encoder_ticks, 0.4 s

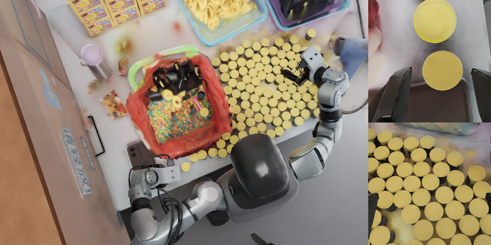R joints -30 -44 -30 -20 -10 77 80, 303 -270 170, 70 34 -62, 38 -92 -8, 82. L joints -107 125 -134 -22 -9 -17 -53, 105 244 52, -7 -33 -94, -98 20 0, 45. Camera 84 178 1325, 13 -5 -99, -34 -94 0
1712,1544,1707,1816,1937,2928,2955,82,834,3470,523,1793,1949,1851,1448,45

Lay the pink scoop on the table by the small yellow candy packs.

1712,1544,1707,1816,1937,2928,2955,82,829,3491,565,1791,1948,1819,1389,46
